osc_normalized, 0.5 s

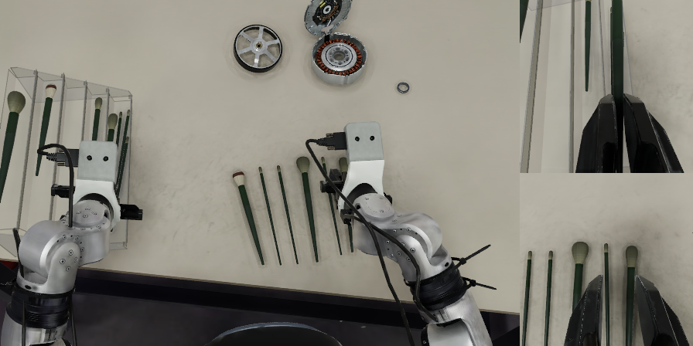R 375 -128 65, 77 8 -64, 3 -100 -9, 26. L 372 218 94, 73 6 -68, -7 -98 -17, 6. Camera 0 4 849, 44 -1 -90, -7 -100 -2

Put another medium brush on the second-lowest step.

[-0.008, -0.029, -0.053, -0.095, 0.053, -0.033, 0.37, 0.003, 0.066, -0.033, 0.114, 0.034, 0.057, 1.00]
